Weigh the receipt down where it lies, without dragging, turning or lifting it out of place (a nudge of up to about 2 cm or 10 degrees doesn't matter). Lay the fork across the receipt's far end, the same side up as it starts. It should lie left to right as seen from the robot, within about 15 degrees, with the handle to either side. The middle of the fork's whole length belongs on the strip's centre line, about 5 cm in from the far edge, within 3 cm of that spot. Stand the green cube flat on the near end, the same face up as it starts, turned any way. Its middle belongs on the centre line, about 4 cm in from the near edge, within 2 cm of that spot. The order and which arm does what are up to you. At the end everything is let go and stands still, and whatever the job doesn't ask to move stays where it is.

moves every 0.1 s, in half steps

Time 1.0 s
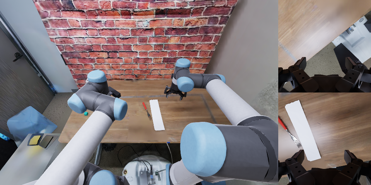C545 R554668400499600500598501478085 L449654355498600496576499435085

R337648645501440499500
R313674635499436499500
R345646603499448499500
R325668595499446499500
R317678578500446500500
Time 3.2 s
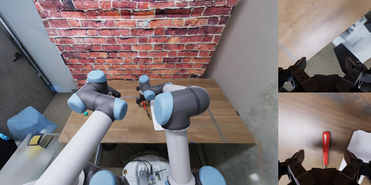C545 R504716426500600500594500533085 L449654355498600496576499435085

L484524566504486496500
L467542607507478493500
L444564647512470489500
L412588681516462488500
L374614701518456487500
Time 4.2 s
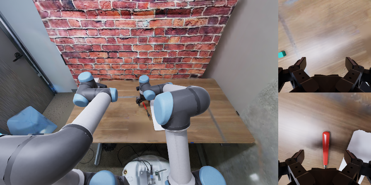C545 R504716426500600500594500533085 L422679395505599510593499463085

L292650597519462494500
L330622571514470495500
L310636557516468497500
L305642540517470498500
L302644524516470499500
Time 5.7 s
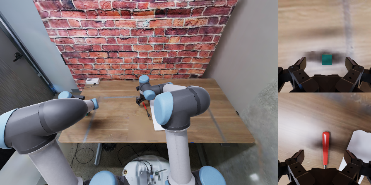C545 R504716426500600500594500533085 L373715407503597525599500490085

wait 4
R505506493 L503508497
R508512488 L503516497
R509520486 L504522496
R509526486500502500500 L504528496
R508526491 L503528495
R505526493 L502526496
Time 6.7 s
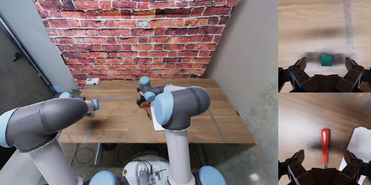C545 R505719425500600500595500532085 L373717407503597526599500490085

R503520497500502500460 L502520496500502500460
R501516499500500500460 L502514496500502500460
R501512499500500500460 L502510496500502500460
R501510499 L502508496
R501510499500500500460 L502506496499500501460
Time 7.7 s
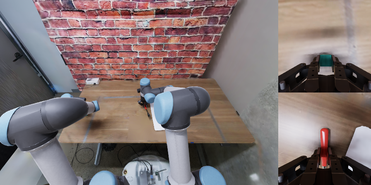C545 R505721425500600500595500532014 L373720407503597525599500489023

R500498500500500500487 L501498501500500500477
R499498499500500500487 L501498501500500500477
R499498499499500501487 L500498500500500500477
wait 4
R500492500 L500494500
R500486500 L501488501
R500476500 L500478503
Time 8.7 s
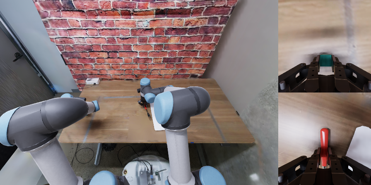C545 R505721424499600500595501532014 L373719406503597525599500489023

R500466500 L500468503
R500458500 L500462503
R500452503 L498458504
R500448503 L498456504
R498446504 L498454504
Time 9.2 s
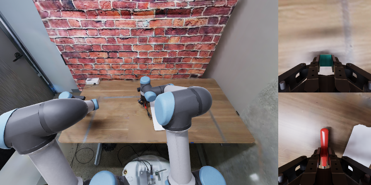C545 R505717424500600499595501532014 L374715406503597525599500489023

R498456504 L498464504
R498464504 L498472504
R498474504 L498482504
R498480504 L498488504
R498484504 L498492504
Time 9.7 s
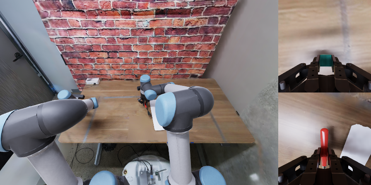C545 R505713424500600499595501532014 L374711406503597525599500489023

R498486504 L498494504
R498486504 L498494504
R500490503 L498496504
R500494503 L499498501
hold
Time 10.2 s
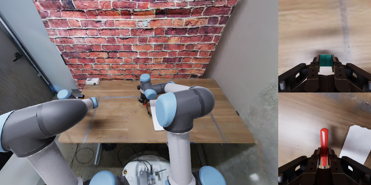C545 R505711424499600500595501532014 L373710407503597525599500489023

hold
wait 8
R501504499499502499490
R506504500499508499490
R510502502499518499490
R518502505500528500490
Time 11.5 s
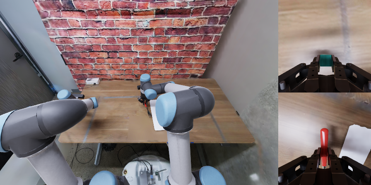C545 R506712425500600500596500529014 L373710407503597525599500489023

R526502509501540499490
R535502512501552499490
R542502514501564499490
R546502515500574500490
R553502517500582500490
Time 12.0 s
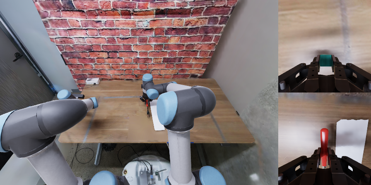C545 R511713426500600500600500502014 L373710407503597525599500489023

R556502517500590500490
R561502518500594500490
R564502518500600500490
R566502516500602500490
R566502516500604500490
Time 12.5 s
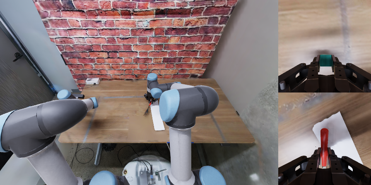C545 R520714429500600499589500454014 L373710407503597525599500489023

R567502515501606499490
R567500515501604499490
R566500514501602499490
R563500513501598499490
R560500510501594499490
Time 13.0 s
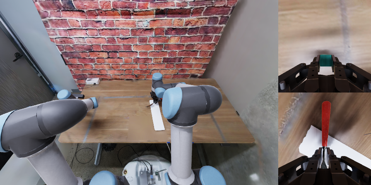C545 R530715431500600499553499415008 L373710407503597525599500489023

R557498510501586499489
R551498509501580501495
R546496507501570501500
R538496506501560501500
R531496505501548499500
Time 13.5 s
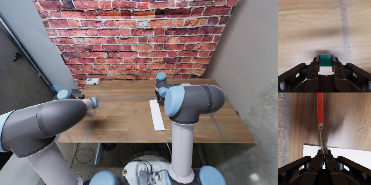C545 R537716432500600499515499401001 L373710407503597525599500489023

R522496504501534499499
R515494502501522499499
R510494502501512499499
R506494500500506500499
R503494500
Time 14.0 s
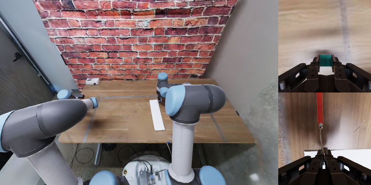C545 R539716433500600500504500400001 L373710407503597525599500489023

R501494501
R500494500
R500494500
R499494501
hold
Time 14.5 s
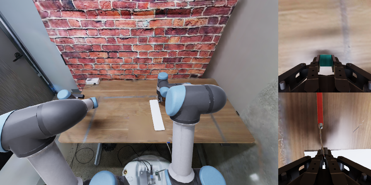C545 R539715433500600499503499400001 L373710407503597525599500489023

hold
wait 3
L512500505
L543500518500508500490
L593500535500518500490
L656498551500530500490
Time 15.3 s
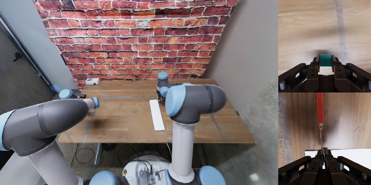C545 R539715433500600500503500400001 L376711408503597525599500487023

L722498562500542500490
L785496564500552500490
L737496549500544500490
L774496537500550500490
L703496520500538500490
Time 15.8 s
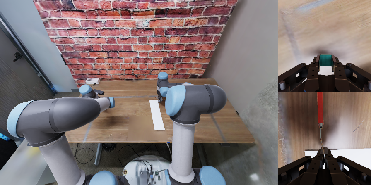C545 R539715433500600500503500400001 L410711417509597523594500465023

L753498507500546500490
L801498486500556500490
L753498483501548501490
L793498458503556500490
L715498461503542500490
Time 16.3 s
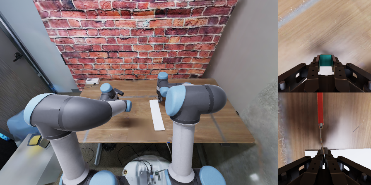C545 R539715433500600500503500400001 L453711416515597520580500441023

L753498435501550499490
L782498404500558500490
L730498415500548500490
L750498387500556500490
L748500364500558500490
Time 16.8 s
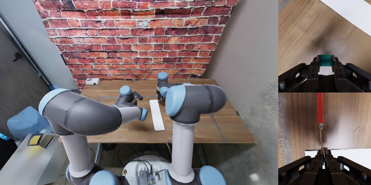C545 R539715433500600500503500400001 L487711406520597516564500423023

L693500386500546500490
L693500371501548499490
L678500363501546499490
L667500359501546499490
L643500369500540500490
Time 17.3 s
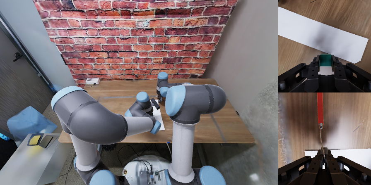C545 R539715433500600500503500400001 L520711385524597510540499408023

L608500396501532501490
L568498429501520501490
L538498458501512501490
L518498478501506499490
L509498489
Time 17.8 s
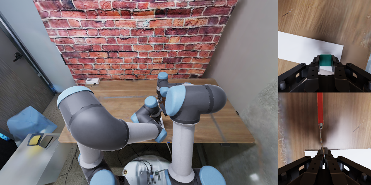C545 R539715433500600500503500400001 L530711375524597507529500404023

L503498495
hold
hold
hold
hold
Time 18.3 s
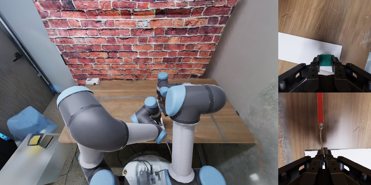C545 R539715433500600500503500400001 L531711374525597508529500404023

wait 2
R500500506500506500499 L496500498
R501500513500512500499 L490500495
R500500524503522500499 L482500489
R499500535503530500499 L474500486
R499500535504528499499 L474500486
R502500541507532499499 L473498484
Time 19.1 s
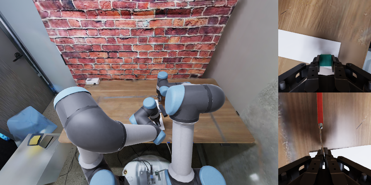C545 R539715436500600500493500400001 L528711372525597508529500404023

R502500544509536498499 L471498483
R503500543510536499499 L471498483
R504500547514538498499 L468498483
R507500547517540495499 L468498483
R507498544519538494499 L470498484
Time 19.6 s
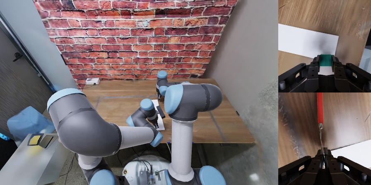C545 R540715442502600506474506404001 L524710370525597508529500404023

R509498543520538493499 L473498484
R509500540522536491499 L474500486
R509500537522534491499 L477500486
R508500530519528491499 L481500490
R508502527519526491499 L485500492
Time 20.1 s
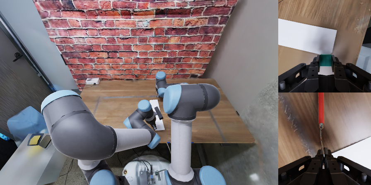C545 R541715448508598516458518411001 L521710367525597508529500404023

R507502523519524491499 L488500495
R507502523518522490499 L489500497
R507502520518522490499 L489500497
R508502517516518491499 L492500497
R506504516516518491499 L493500498
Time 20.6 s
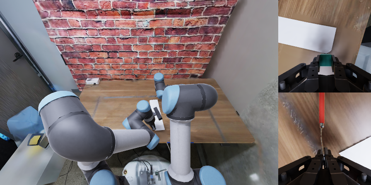C545 R542715451514596523449527418001 L519710366525597508529500404023

R505504514515516489499 L496500498
R506504513515516489499 L496500498
R505504512515514489499
R505502512513514491499
R504502510513512491499
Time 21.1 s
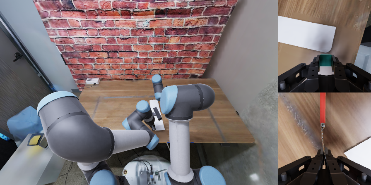C545 R543716453522593529444537425001 L519710366525597508529500404023

R504502507509510492499
R503502506509508492499
R503504506509508492499
R503504506510508491499
R504504507512510489499
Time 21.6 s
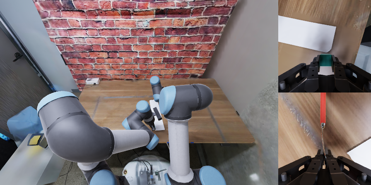C545 R544716454527590533443543430001 L518710366525597508529500404023

R504504507512510489499
R504504507512510489499
R504504507515510487499
R504504507518510484499
R503504506518508484499
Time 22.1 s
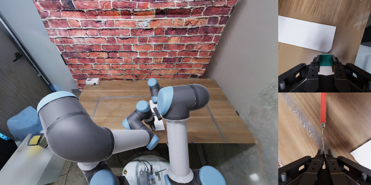C545 R544716456534587537442550436001 L518710366525597508529500404023

R503504503518508484499
R501504501516506485499
R501504501512504489519
R500502500507502493519
R500502500504502496519
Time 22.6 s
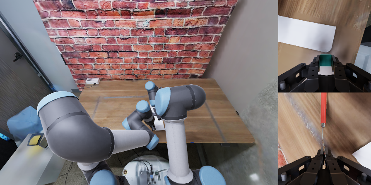C545 R545717456541580543444559442007 L518710366525597508529500404023

R500502500501500499519
R500502500501500499508
hold
hold
hold
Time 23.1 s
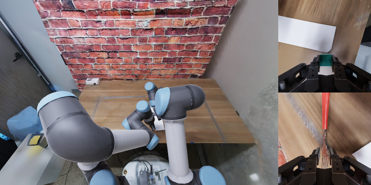C545 R545717456542580544444560443020 L518710366525597508529500404023

hold
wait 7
R500492494497500503500
R499484490496502504500
R507478483488502511505
R515474478483502517505 L501500501
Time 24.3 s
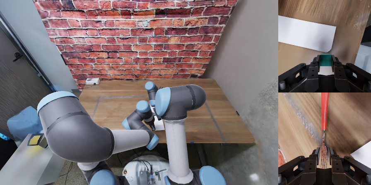C545 R545716455541582541443558441020 L518710366525597508529500404023

R521472476480502520505 L503500503
R528474475477502523527 L504500504
R534476475477502523523 L508500506
R537480475476502524522 L509500508
R540482475479502524522 L511500506
